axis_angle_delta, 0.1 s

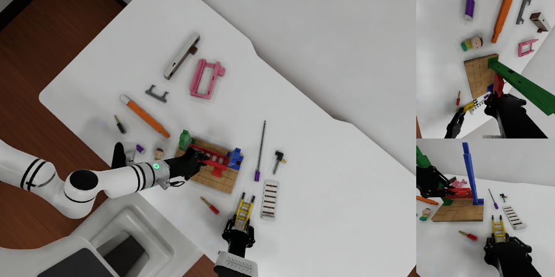R 283 -180 16, 64 30 -70, 42 -91 -1, 36. L 338 18 98, 61 -35 -71, 79 34 50, 14. Camera 319 -14 843, 9 9 -99, 68 -73 0

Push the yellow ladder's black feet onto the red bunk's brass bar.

right position: 0.0 0.1 2.4; rotation: -0.68 0.06 0.73 0.1; gripper: 0.0
left position: 0.0 0.0 0.0; rotation: 0.72 -0.45 -0.52 0.1; gripper: 0.0
